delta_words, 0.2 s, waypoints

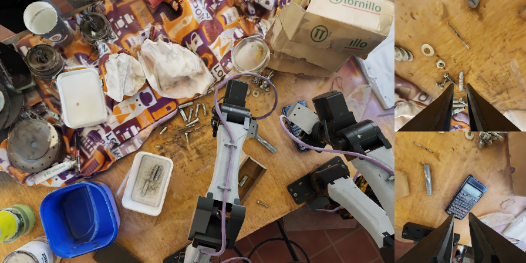R 322 823 39, -5 99 13, 55 -8 83, 25. L 88 901 60, 0 100 1, -19 1 -98, 21. Camera 948, 0 100 4, 100 0 0

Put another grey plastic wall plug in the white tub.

R right 0 tipaway 0 open 1 L right 1 down 10 near 3 tipnear 1 open 1
